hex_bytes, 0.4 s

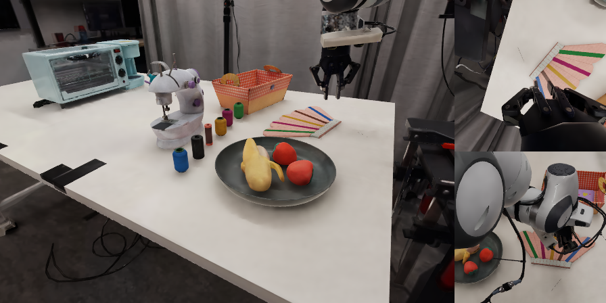R 307 230 743, 7 100 -5, -99 7 8, 31. Camera 320, -1 49 87, 100 3 0

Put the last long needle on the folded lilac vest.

A695F4A0E78F78055BA7D
